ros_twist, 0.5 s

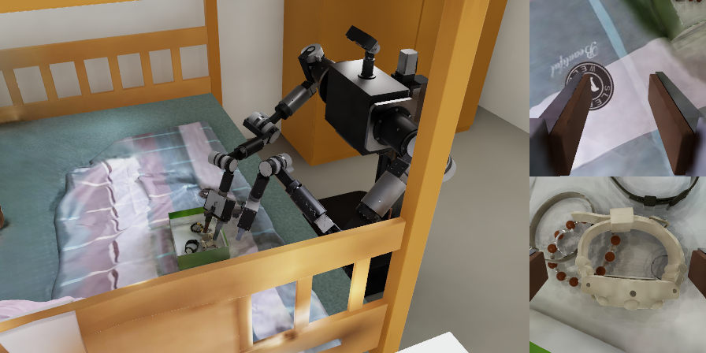R 675 57 53, 44 33 -83, 28 -94 -22, 73. L 611 262 200, 32 -9 -94, -49 -87 -8, 30. Camera 959 1473 1308, -28 -78 -56, -94 34 0

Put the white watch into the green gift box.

right_twist: {linear: {x: 0.000, y: 0.000, z: 0.048}, angular: {x: 0.00, y: 0.00, z: 0.00}}
right_gripper: {position: 0.072}
left_twist: {linear: {x: 0.000, y: 0.000, z: 0.000}, angular: {x: 0.00, y: 0.00, z: 0.00}}
left_gripper: {position: 0.029}
